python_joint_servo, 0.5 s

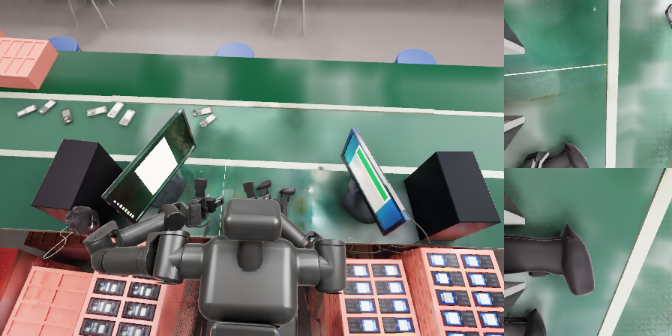R joints -15 -8 49 -88 -50 50 -69, 412 -40 37, 61 -25 -75, 11 -91 39, 57. L joints -2 68 -42 -132 87 17 44, 352 186 161, 61 -25 -75, -14 -97 20, 61. Camera -138 -12 1441, 46 2 -89, 5 -100 0
right.servo_j([-0.258, -0.139, 0.855, -1.531, -0.874, 0.870, -1.213])
right.gripper.move(0.057)
left.servo_j([-0.027, 1.188, -0.733, -2.306, 1.526, 0.293, 0.772])
left.gripper.move(0.061)

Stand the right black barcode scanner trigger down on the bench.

right.servo_j([-0.283, -0.151, 0.893, -1.490, -0.890, 0.830, -1.208])
right.gripper.move(0.020)
left.gripper.move(0.062)
